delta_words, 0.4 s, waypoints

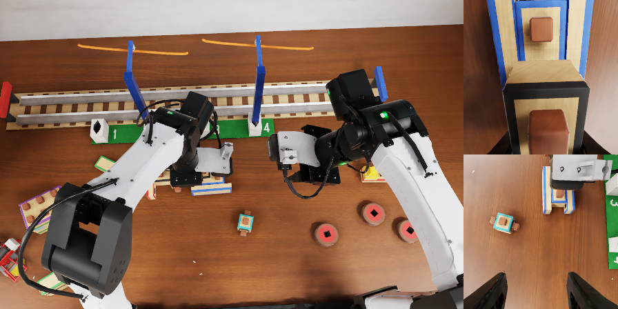R 108 687 249, -55 84 1, -7 -6 100, 44. L -99 834 286, 0 100 0, 8 0 -100, 31. Camera 899, 0 93 37, 100 0 0

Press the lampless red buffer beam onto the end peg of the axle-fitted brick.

R open 1 L left 1 down 5 away 2 tipaway 0 close 31
